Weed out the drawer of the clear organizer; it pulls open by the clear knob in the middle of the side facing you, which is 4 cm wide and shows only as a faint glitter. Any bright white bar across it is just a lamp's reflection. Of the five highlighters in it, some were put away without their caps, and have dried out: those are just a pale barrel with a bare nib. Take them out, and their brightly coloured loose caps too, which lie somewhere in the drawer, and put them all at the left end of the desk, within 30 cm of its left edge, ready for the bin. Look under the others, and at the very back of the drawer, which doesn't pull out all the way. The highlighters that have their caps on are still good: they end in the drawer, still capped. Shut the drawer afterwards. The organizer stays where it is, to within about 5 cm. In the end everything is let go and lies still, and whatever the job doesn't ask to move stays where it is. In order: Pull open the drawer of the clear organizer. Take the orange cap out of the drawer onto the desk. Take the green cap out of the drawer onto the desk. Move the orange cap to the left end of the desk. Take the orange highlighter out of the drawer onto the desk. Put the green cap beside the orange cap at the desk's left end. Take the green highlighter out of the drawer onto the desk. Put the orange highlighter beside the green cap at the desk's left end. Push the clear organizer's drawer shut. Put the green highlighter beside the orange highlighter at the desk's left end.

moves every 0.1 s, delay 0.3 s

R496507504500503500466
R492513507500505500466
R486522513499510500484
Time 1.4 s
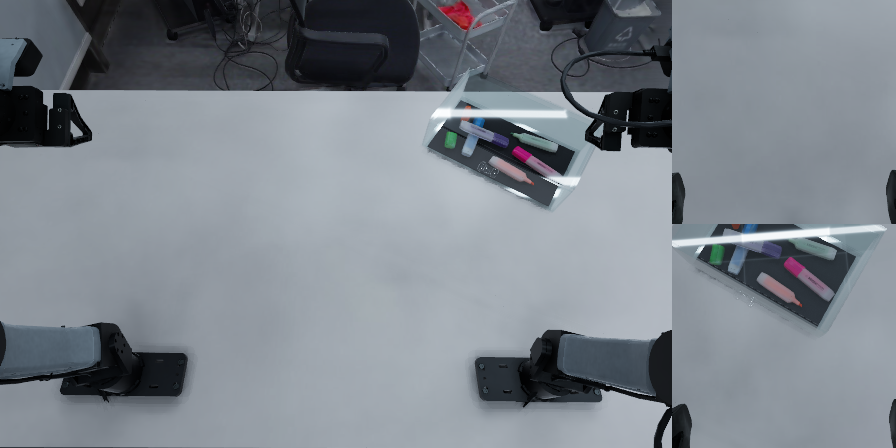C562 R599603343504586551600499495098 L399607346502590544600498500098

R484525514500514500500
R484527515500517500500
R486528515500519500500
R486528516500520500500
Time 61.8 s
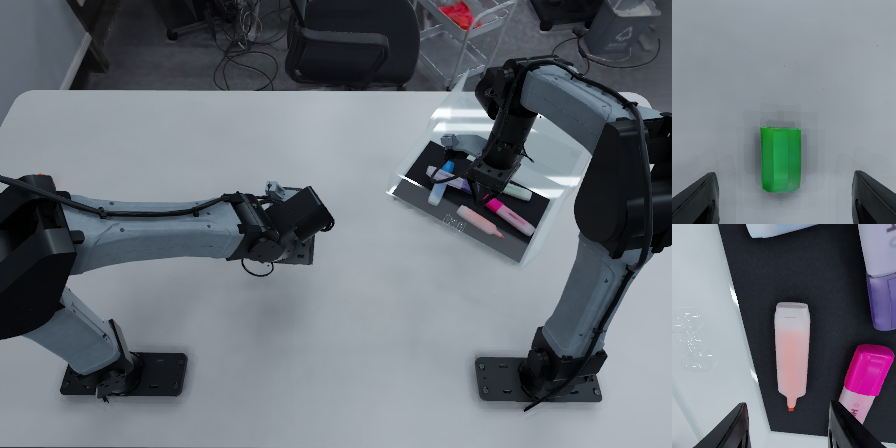C562 R572665354499598478561518577040 L476674335503591541600501491065

R499520497 L498513503
R499518497 L499509503
R498517497498502500500 L499506503
R498516497497502500500 L499505503
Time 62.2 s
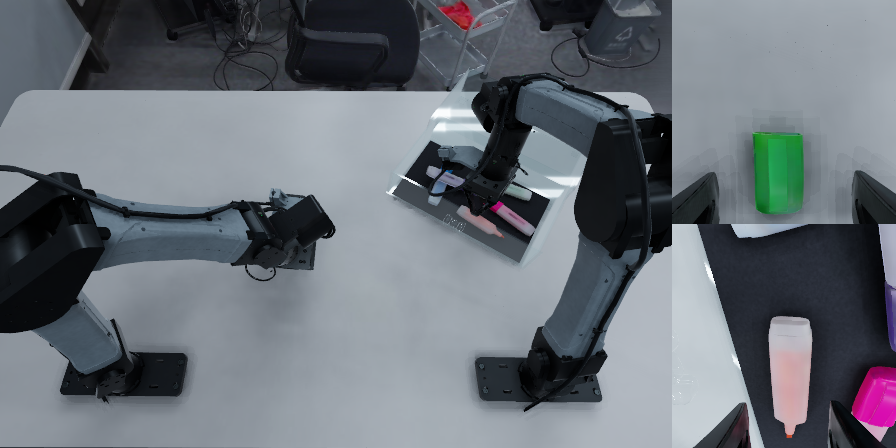C562 R572670353499598479561517577040 L477678335504591542599501490065

R498516497497502500500 L498505503
R499517498497501500500 L498505503
R499517497497501500500 L498504503
R499517497496501500500 L497504503
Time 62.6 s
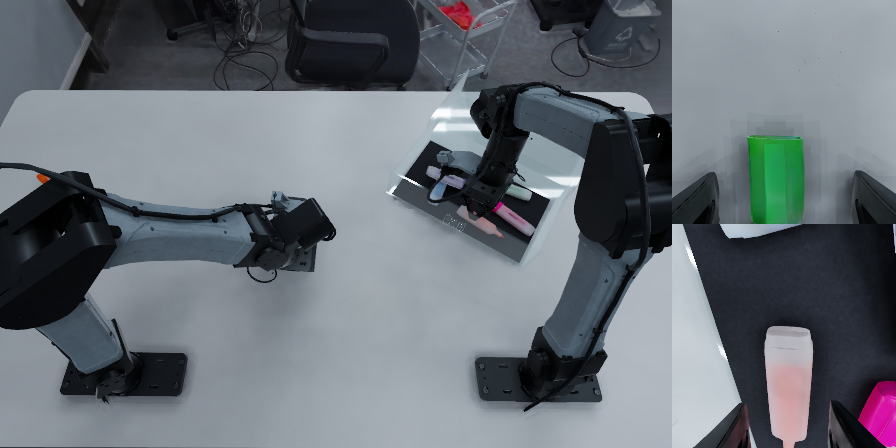C562 R572673353499598480561516577040 L477680335504591542599501489065

R499515496496502499500 L497504502
R499514497496502499500 L497504502
R499513497496502499500 L497504502
R499513497496501500500 L497504502
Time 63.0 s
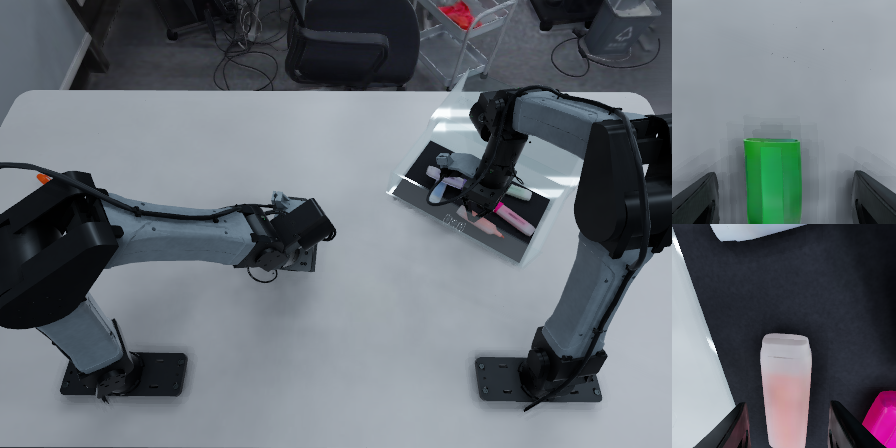C562 R572674353498598481561516578040 L478680335504591542599501489065

R499513497496501500500 L497504502
R499513497496501500500 L496504502
R499512497496502499500 L497504501
R499512497496502499500 L497504499
R499510498497501500500 L497504499
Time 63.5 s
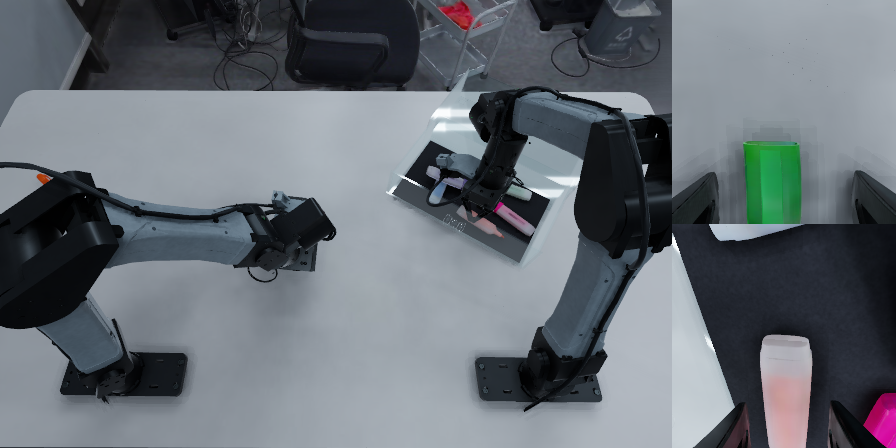C562 R572675353498598481561516578040 L478680336504590542599501489065

R499508499 L497504499
R499507498 L497504499
R499507498 L497504499
R499507498 L497504499
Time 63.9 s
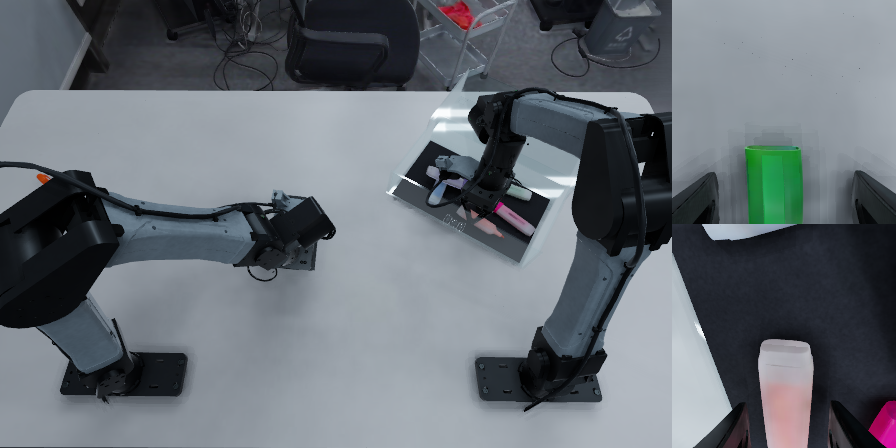C562 R572676353499598480561517577040 L477680336504590542599501489065

R499507498 L497504499
R499507498 L497504499
R499507498 L497504499
R499507499 L497504499
R499507499 L497504499
R499506499 L497504499
R499505499 L497504498
R499504499 L497504498
R499503499 L497504499
R499503500 L497504499
R499503500 L497504499
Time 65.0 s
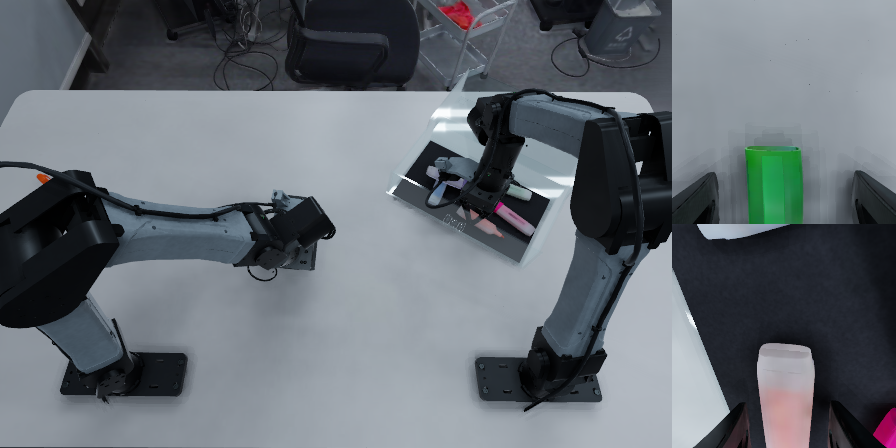C562 R572677352499598479561518577040 L477680336504590542599501489065

R499503499 L497504499
R499502500 L497504498
R499502500 L497504498
R498502500499501500471 L497504499498500500460
R499502500499501500471 L497504498498500501460
R499502500499501500486 L497504497497500501468
R499502500499501500487 L499504496497500500486
R499502500499501500487 L499504496497500500487
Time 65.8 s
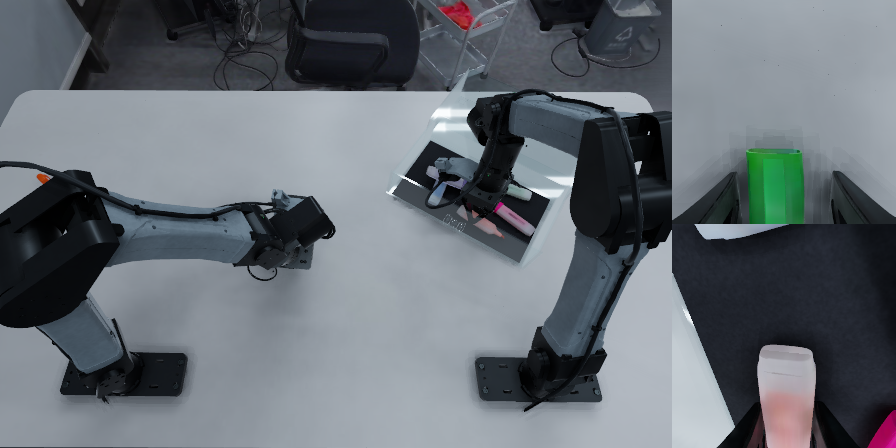C562 R572677352499598478561518577024 L477680337504590543599501489026

R499502500499501500487 L499504496497500500488
R499502500 L499504496497500500488
R499497500 L499498496497500500490
R499492501 L498492496
R498477504 L491478499498498500490
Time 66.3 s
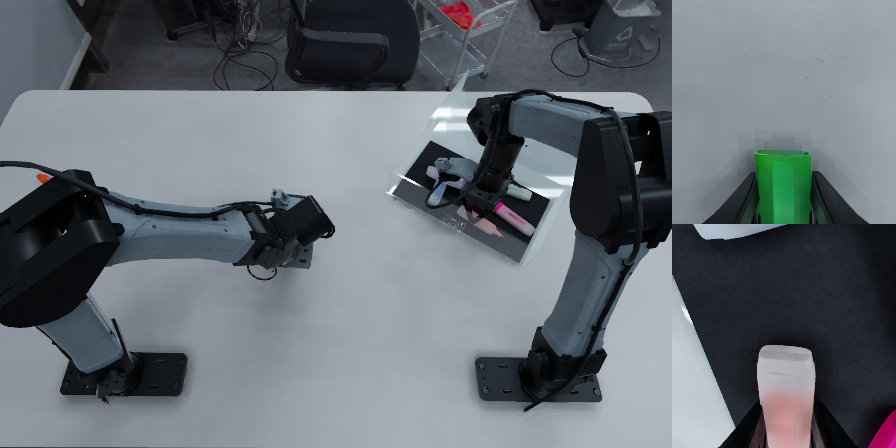C562 R572677352499598478562518577024 L477680337504590543599501489025

R498463506502500501490 L484464501499496499490
R498454510506500501490 L478459507501494496490
R498450511508500502490 L479455514505492493490
R498446510510500502490 L474458514506492493490
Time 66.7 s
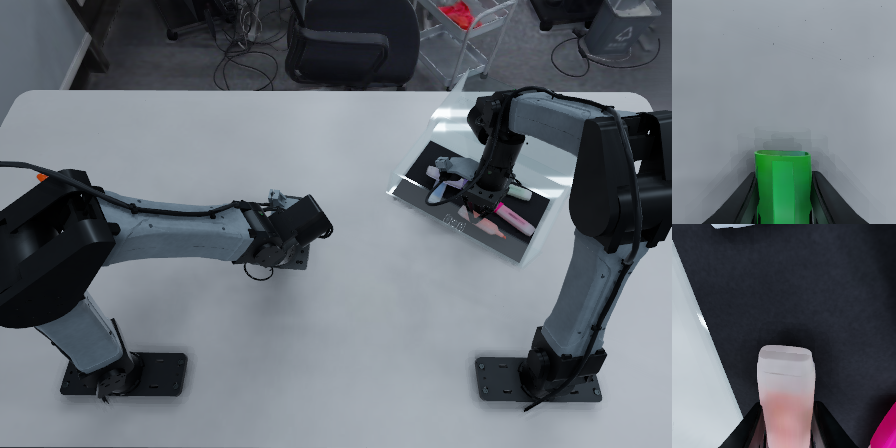C562 R572675351499597475562520576024 L473680335499592538599505490025

R494447510511501502490 L467468511505492495490
R490451507510502502490 L463476509504492497490
R486455504509502502490 L461480509504492498490
R488465503507502502490 L474483507504495498490
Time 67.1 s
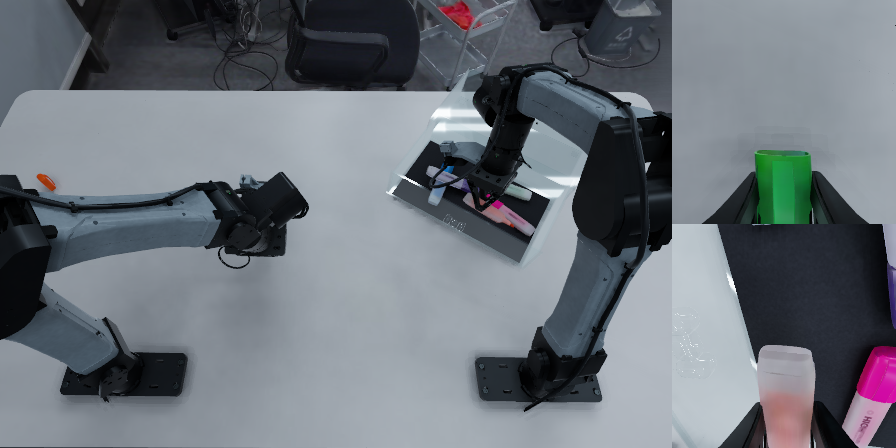C562 R572662353499597477563518576024 L461670338497593538600503501025

R476473500507503502490 L474484507504496497490
R466479496506506502490 L469486507504495498490
R457480493505507503490 L461486508504493498490
R465480494505507503490 L473486507505496498490
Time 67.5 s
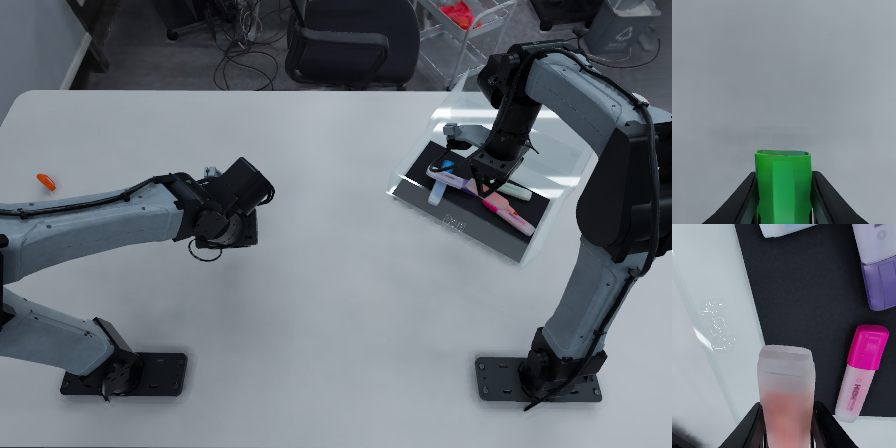C562 R570655354499598480565516574024 L451668339493593537600503509025

R464481495505509503490 L473487508505496498490
R461483493504510503490 L469488508505495498490
R453484491504511503490 L462487510505494498490
R462486493504509504490 L474486509505496498490
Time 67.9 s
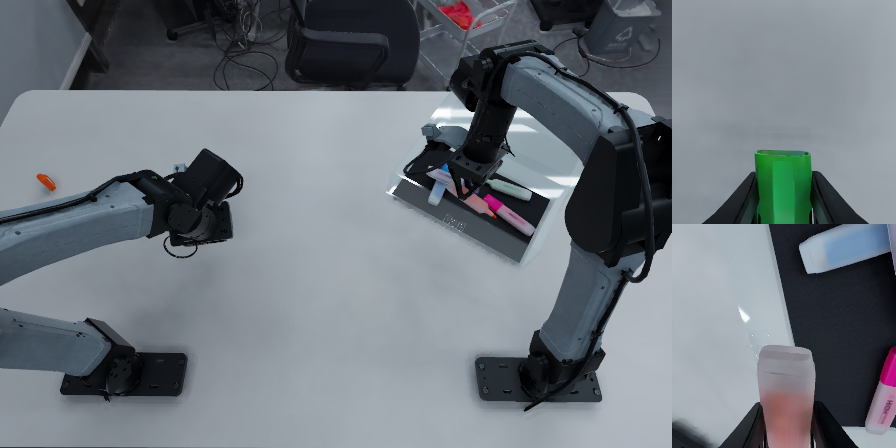C562 R560655352499598480569515571024 L439668341490593536598503518025

R462488494503510504490 L474487510505497499490
R460489494502511503490 L470488510505496499490
R452491493502511503490 L462488511506494499490
R461494494501509503490 L473487509506497499490
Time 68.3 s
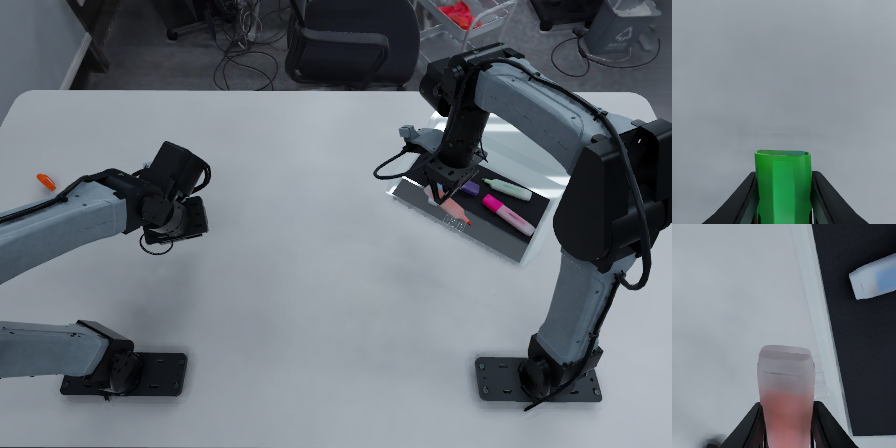C562 R548654349498598481575514565024 L426668342487593534596503527025

R462496493501510503490 L473487509506498500490
R459496494501511503490 L469488510505497500490
R451495493501511503490 L462488511505495500490
R461495494501509503490 L473488510505497500490
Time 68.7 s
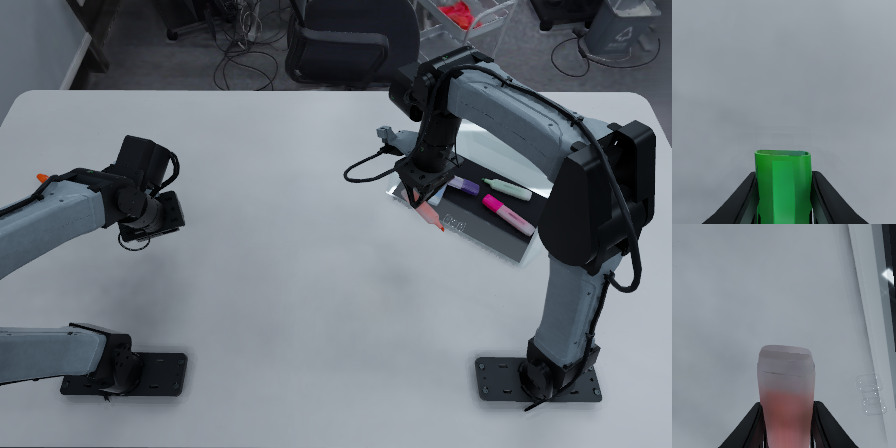C562 R537653347497598481580514559024 L415668344485593533594502535025

R463499494501509503490 L473488511505497500490
R461501494501510503490 L469488513505496500490
R454504492501510503490 L461488514505494501490
R463502492500508503490 L471486515506497501490
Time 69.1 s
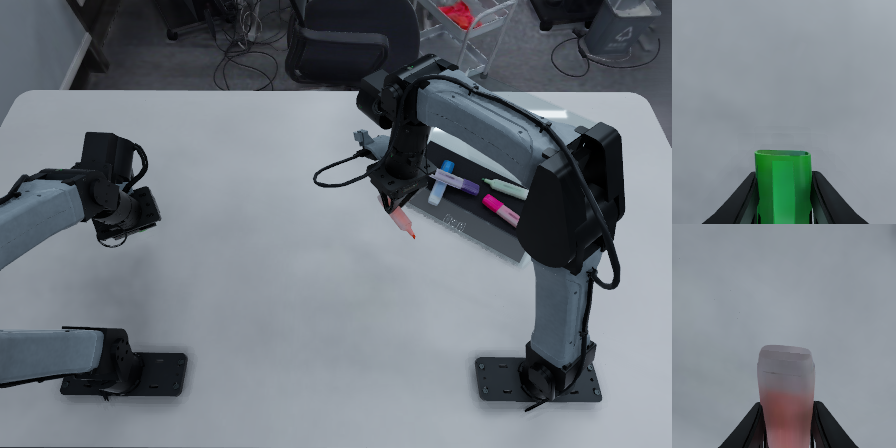C562 R525654345496598482584513552024 L404668345483593532590502543025

R464504493500509503490 L470482519507498502490
R462505495501510504490 L466481521507497502490
R456509493501510504490 L458481522507495502490
R465506491500507503490 L468482519507496502490
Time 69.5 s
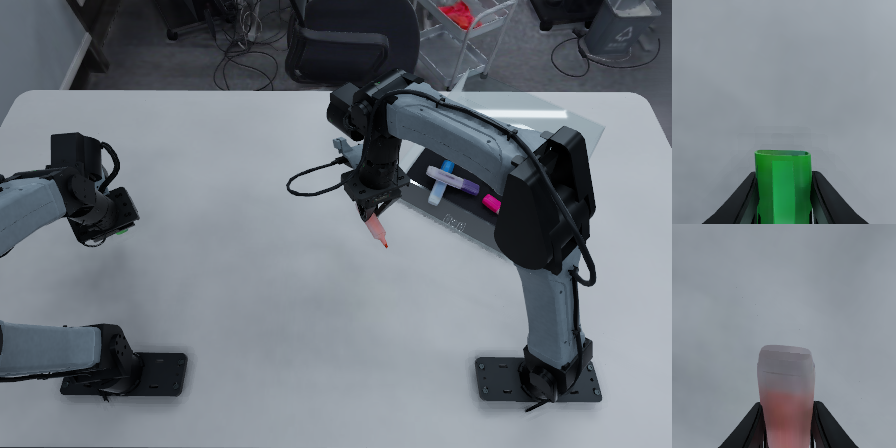C562 R515658342495598482589513545024 L393669344481594529586502550025

R465506492500508503490 L468481519507497503490
R461506493500508503490 L463481520506496503490
R455509492500509503490 L455481522506494503490
R464506491500507503490 L465481520507496503490
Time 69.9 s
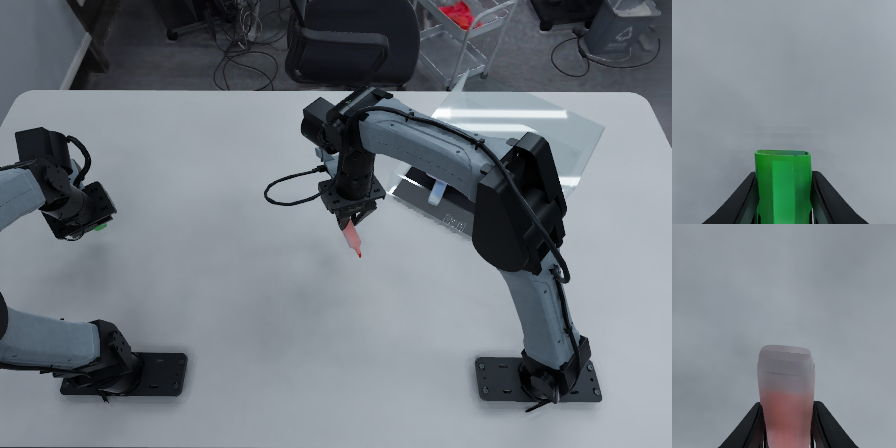C562 R504663341493598482592513537024 L381669346479594528582502557025

R465506491500508503490 L465483519507496504490
R462505493501509503490 L462484519506495504490
R456509493501509504490 L453485520506493504490
R466507492500506503490 L465484518506495504490
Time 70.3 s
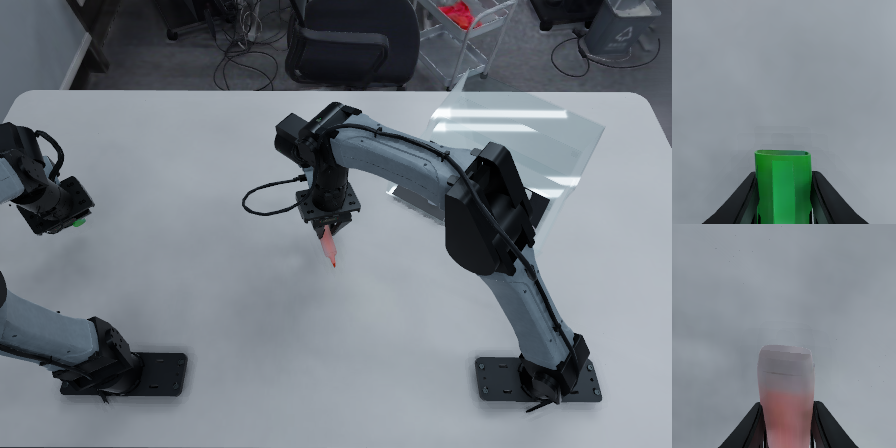C562 R494669338492598482595513530024 L370670348477594526578502563025

R473507492500505503490 L466489518506496504490
R476506495500505503490 L464494519506496504490
R476507496501504503490 L460497519505495504490
R480505494500503503490 L469494516505496504490
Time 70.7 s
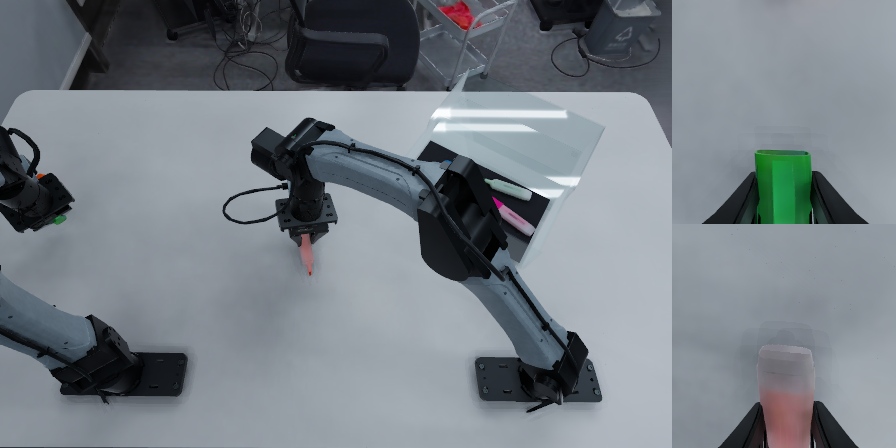C562 R484675336491598483597513522024 L359671351475594524572501569025

R485504495500501503490 L475493517505497504490
R488500497501500503490 L477493517506498504490
R490500498501500503490 L478495517505498504490
R490501497501499503490 L481494515505498504490
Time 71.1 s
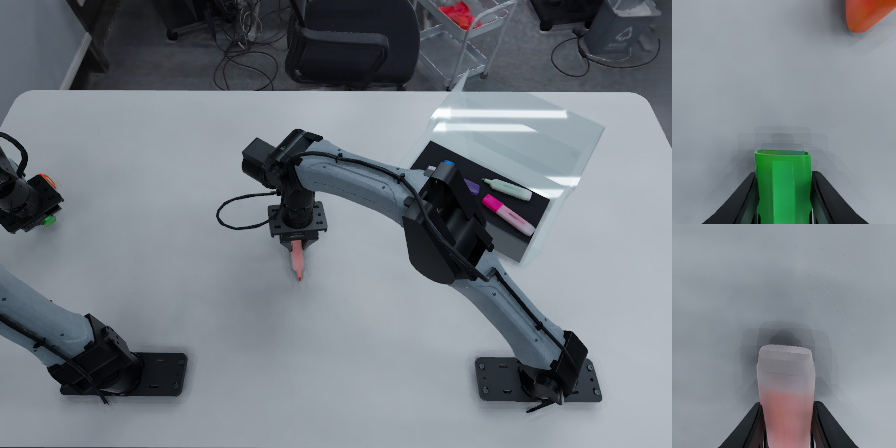C562 R480679336490598483598513518024 L351676352474594523568502573025

R492502496 L483491515505499505490
R494502494 L484487514505499505490
R496502493 L486489512505499504490
R496502493 L488492512504500504490
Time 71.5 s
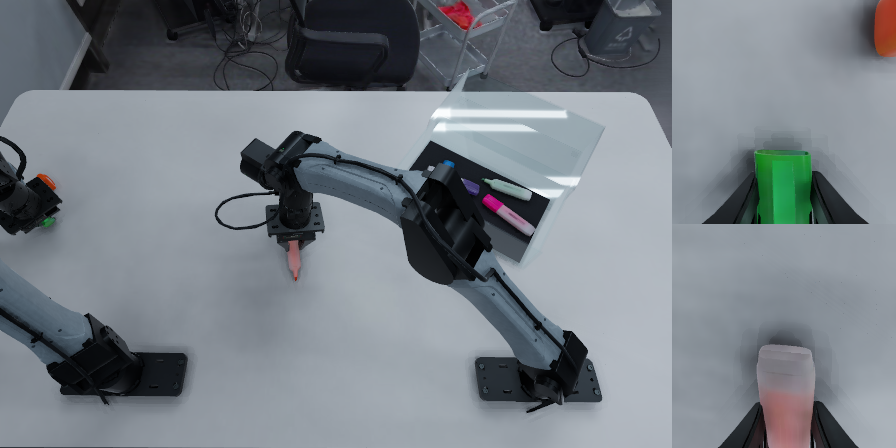C562 R478679337488598484598514517024 L347680353473594522567501575025

R496502493 L489495511504500503490
R496502493 L491498510503500503490
R496502493 L492498508502500502490
R496502493 L494498506
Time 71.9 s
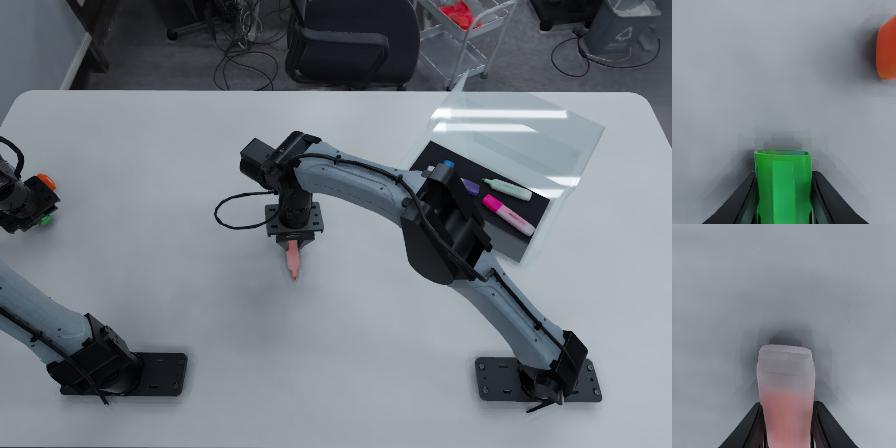C562 R478680337488598485597515517024 L345680355471593524566501575025

R496502493 L495498505
R497502493 L495498505
R497502494 L495498505
R498502494 L495498505
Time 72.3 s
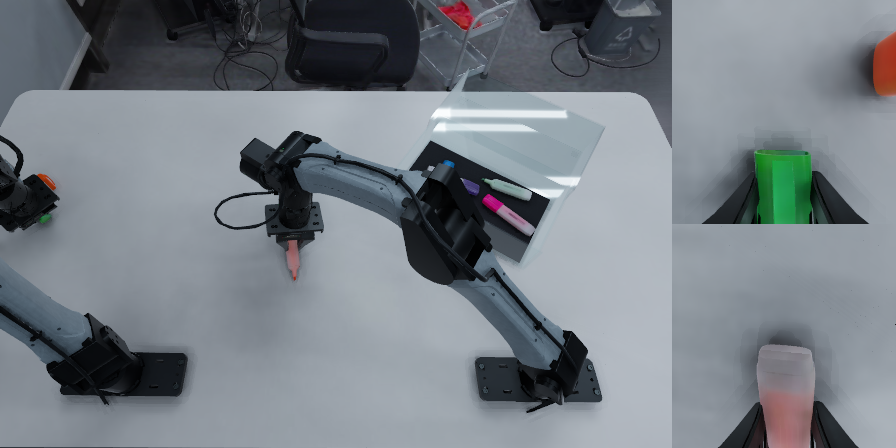C562 R478680337487598485597515517024 L344680356470592526566500575025

R499502495 L496498504
R499502495 L496498504
R500502496 L496498504
R500502496 L496498504
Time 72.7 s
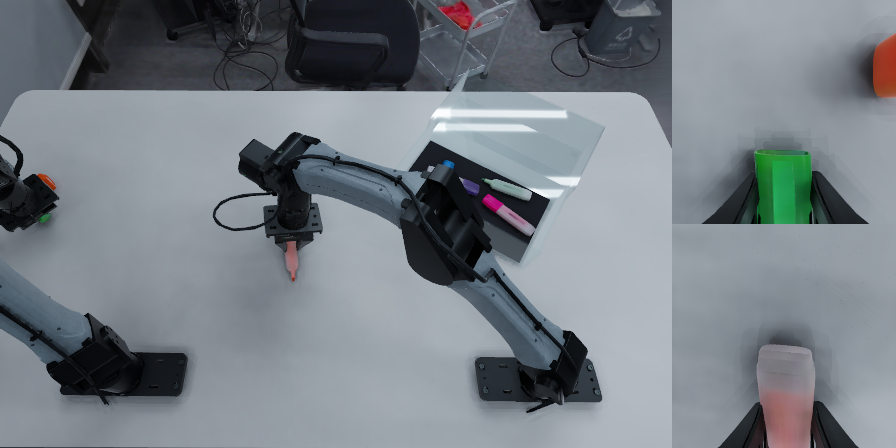C562 R477680336487598485597516517024 L344680356470592526566500575025

R500502496 L496498504
R500502496 L496498504
R500502496 L496498504
R500502496500499500530 L496498503501500501520
R500502497500499500530 L497498503501500501520
R501500497500499499519 L497498503501500501513
R505501498 L497498502
R504501499 L497498502
R504501499 L497498502
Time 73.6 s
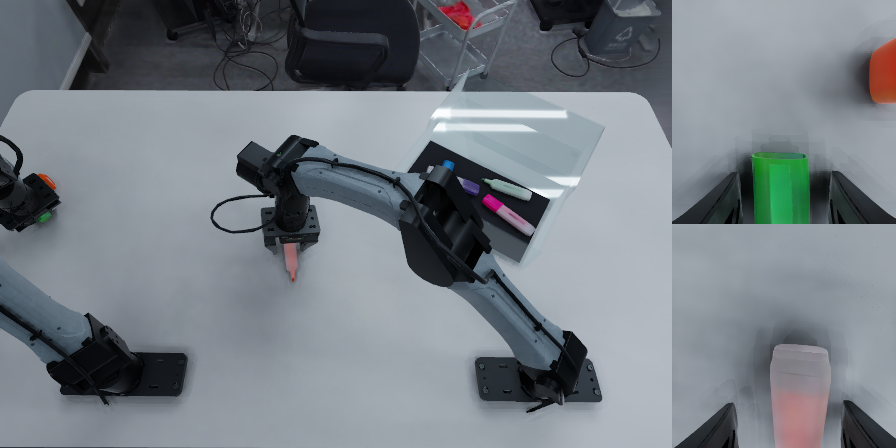C562 R476680335485598484597518518052 L344680357470592526566500575043

R504495500 L498492501
R504489500 L499486500
R507473503 L506472498
R505457508 L513457496501502502500
R511453514506502502500 L522450498504503503521
R518456519509505502500 L526446503507505506521
R526456519510506500500 L534453502506506505509
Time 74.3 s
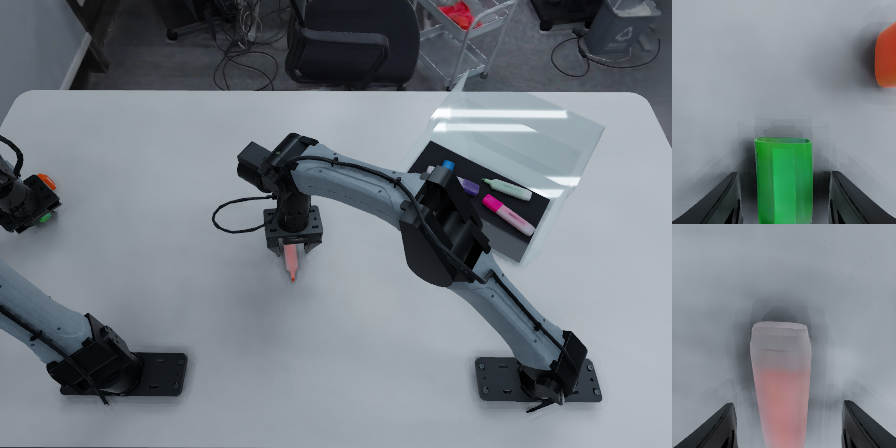C562 R479676333490598481598513518052 L346679353475594521566501575043

R534453524514508500500 L541469496504506503500
R539454527516510500500 L542477494504505503500
R543459528518511498500 L544481492503505503500
R533467523514509498500 L531482495503503503500
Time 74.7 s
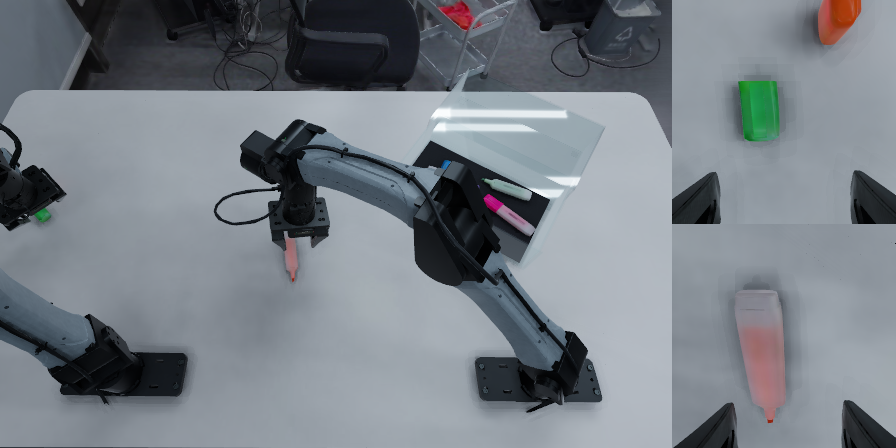C562 R483671334492598484598511516052 L354668353474593526570500571064

R533469523515509498500 L530483495504503503500
R536470524516510498500 L534486494503503503500
R543466525517512497500 L543486492503504503500
R535466524515510498500 L532486495504503503500
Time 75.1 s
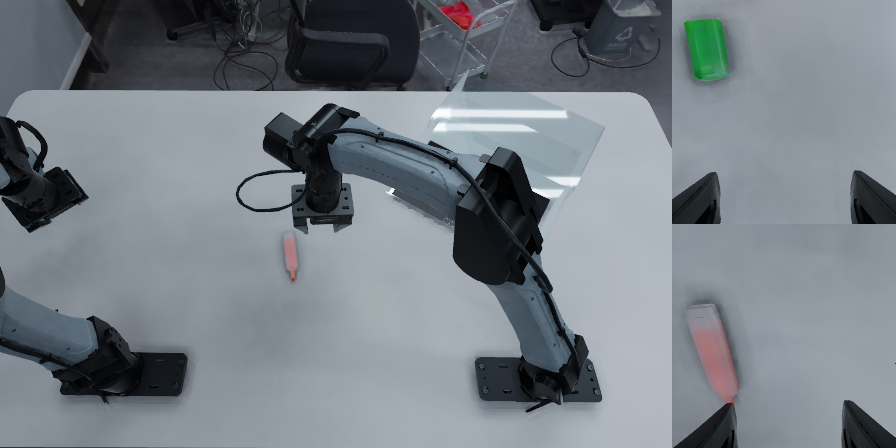C562 R493664339494600495599507509052 L367666351476593528575500566064

R535467524516510498500 L530486494504502503500
R538470523516510498500 L534487492504502503500
R545469524517512497500 L542487491504504503500
R536470522515510498500 L530487493504502502500
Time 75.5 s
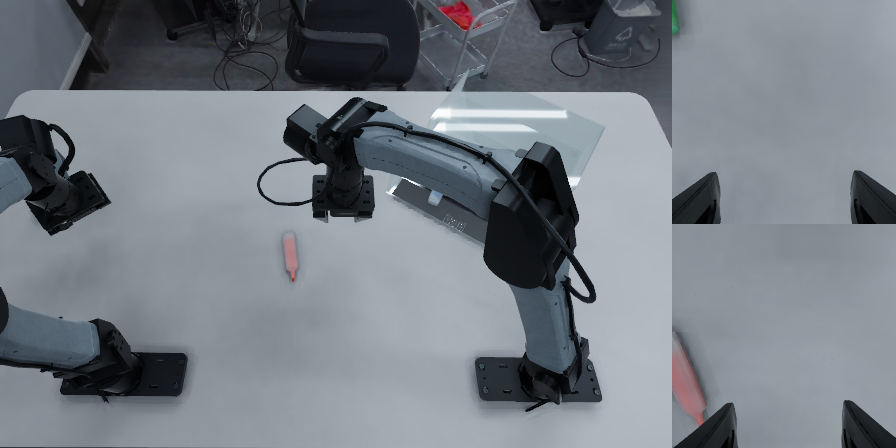C562 R503660343498600506600502501052 L379665349477593529579500561064

R537472523516510497500 L528488493504501502500
R540476523517510496500 L532489492504501502500
R548477524517512495500 L540489491504503502500
R540476521515510497500 L528489493505501502500
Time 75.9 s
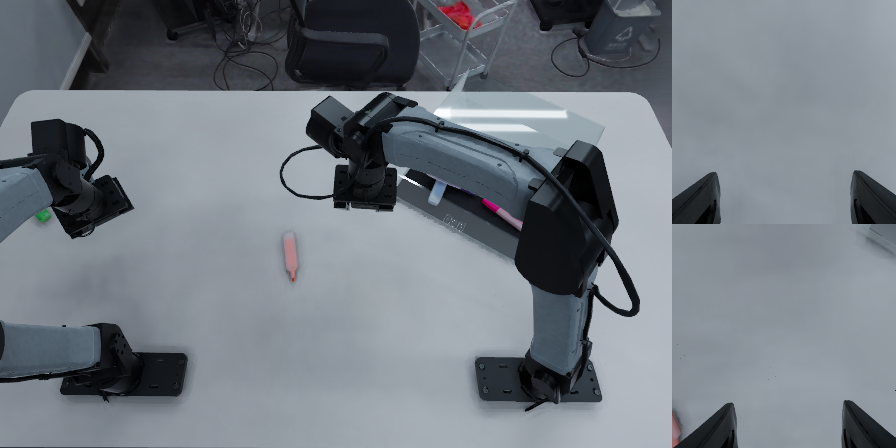C562 R513656347502599516600499492052 L390664346479593530583501556064

R540475521516510497500 L528489493505500502500
R543477522516510496500 L532489491505501502500
R549477523517511495500 L539489491505502502500
R541477520515510496500 L527490493505500501500
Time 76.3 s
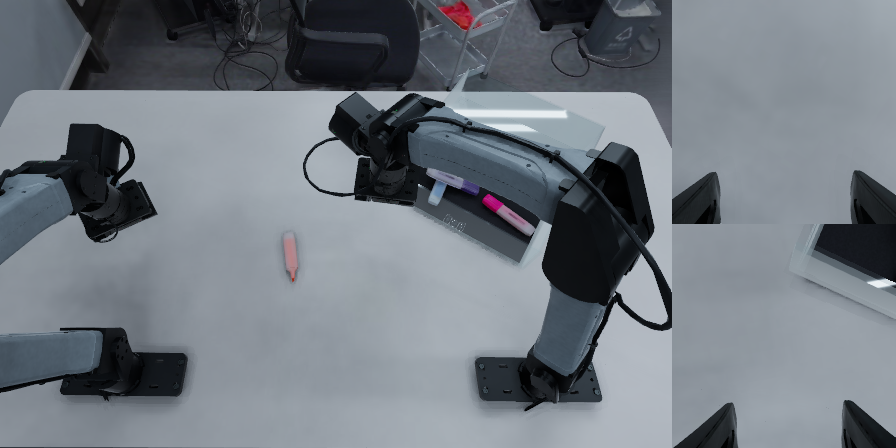C562 R524655351508596525599497483052 L402663344481593531586501550064

R541477518515509495460 L526490493506499501500
R543478519516510495460 L531489493506501501500
R550477521517511494475 L539488492506502501500
R542477518514509495493 L527488496506500500500
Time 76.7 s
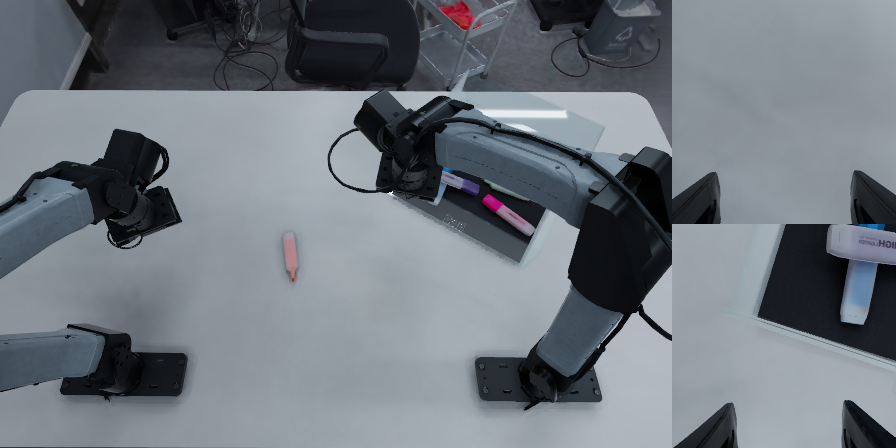C562 R534654356514593534597495474042 L414663341482593532589502545064

R542477517514509494500 L528487499506499500500
R544478518515509494500 L533485500506501500500
R551478518516510493500 L543484499507503499500
R543477514514508493500 L532484502507500498500
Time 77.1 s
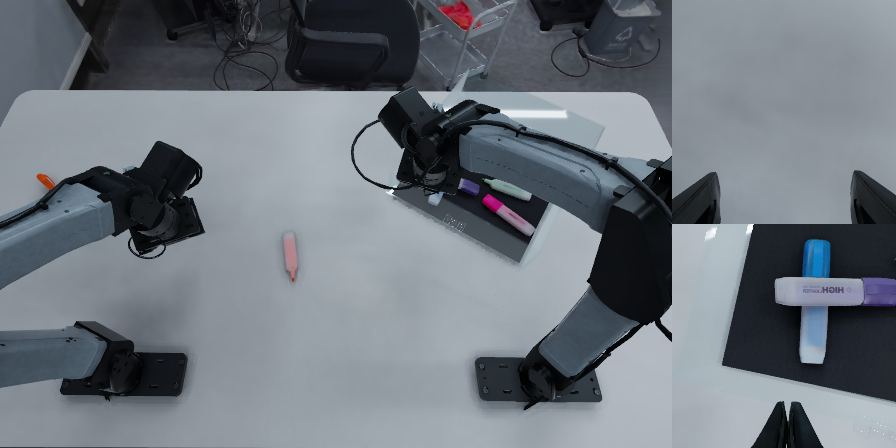C562 R545653361520588542593496465004 L425664337482593532592504540064

R542478513513508492500 L532484501507500498500
R543480514513508492500 L535484500507501498500
R550481515514510492500 L544485498507503498500
R541480511511508493500 L533485500506501498500
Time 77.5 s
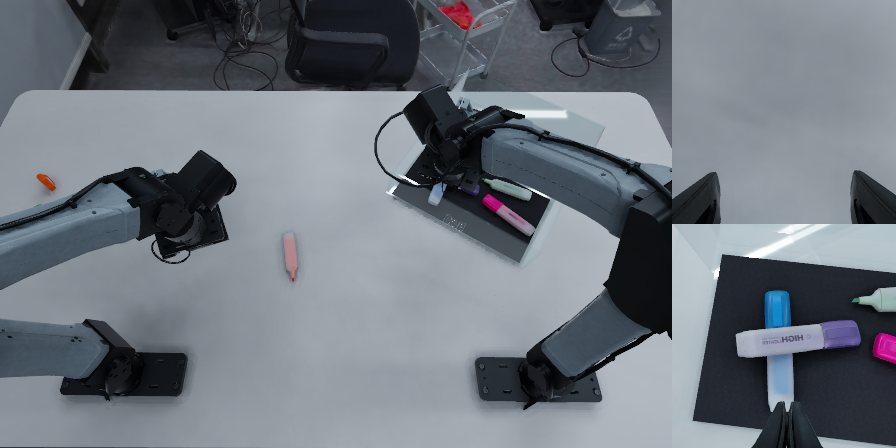C562 R556652365527583550590497456003 L436663335484593533594504535064

R537486508509506493500 L533485500506501498500
R534493508508504494500 L537484499506502498500
R538499506507505494500 L545484497506504497500
R531496503505504494500 L534485499506502497500
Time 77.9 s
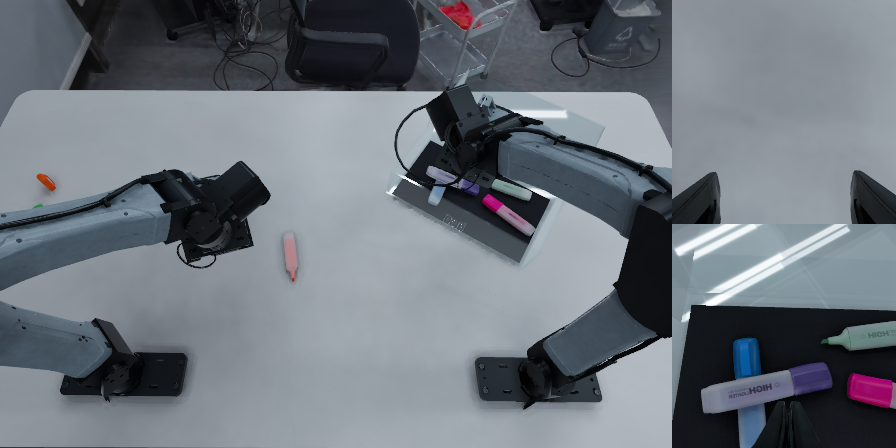C562 R567652370534576555586499449003 L448663332485593534595505530064

R527499504504502495500 L534485499506502497500
R526504506504501496500 L538485498506503497500
R528511505503501496500 L546486496506504497500
R521508502501501496500 L533486498505502497500
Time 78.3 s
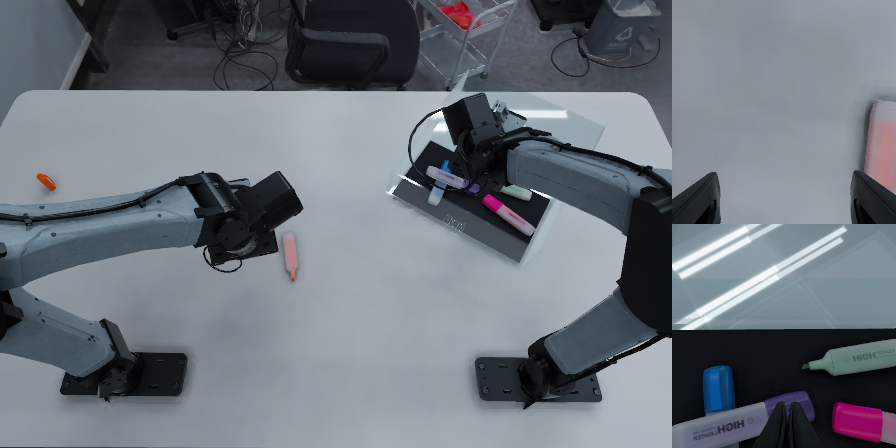C562 R573656372537574557584499446003 L459662331487593535597505525064

R518516506499500496500 L528492499505502497500
R518522511 L525496500505502497500
R518521508498500497500 L523497500505502498500
R516519506497499497500 L517497503505501497500
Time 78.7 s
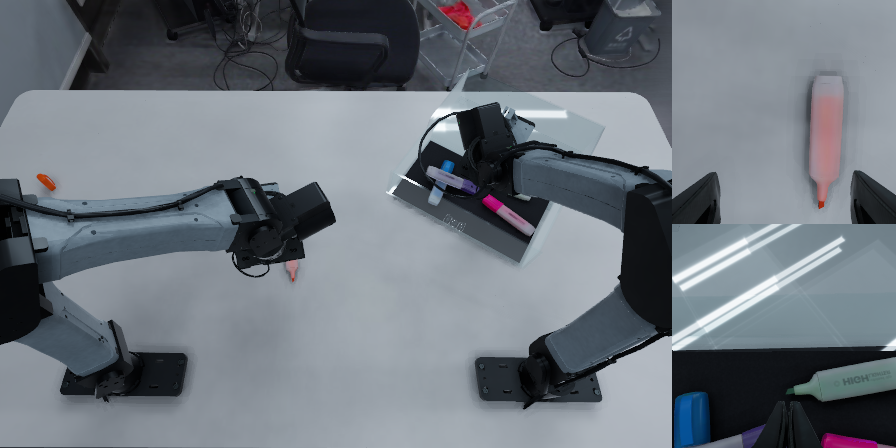C562 R579661374539571559583500445003 L470662329489593536598504520064

R513514509 L512495505506500496500
R513513509 L509495505506500496500
R512511504 L506495503505500498500
R511507504 L503495501504500499500
